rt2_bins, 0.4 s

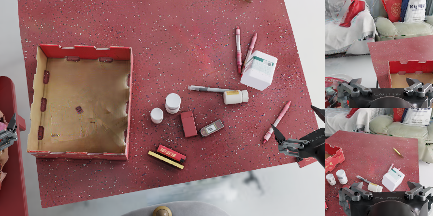R 297 -332 241, 78 20 -59, 26 -97 1, 101. L 425 334 242, 80 -20 -56, -24 -97 0, 101. Camera 110 0 1279, 24 -4 -97, -18 -98 0

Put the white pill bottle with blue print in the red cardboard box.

0 138 147 113 122 152 156 0 128 128 128 128 128 128 0
